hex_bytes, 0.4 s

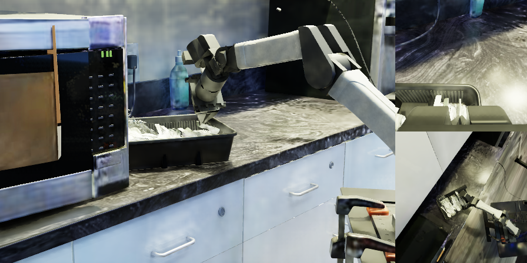R 9 323 1471, -23 57 79, 95 -4 31, 1. Camera 387, 0 23 97, 100 0 0

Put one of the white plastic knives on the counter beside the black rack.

8717FD7BE80582C813FFF
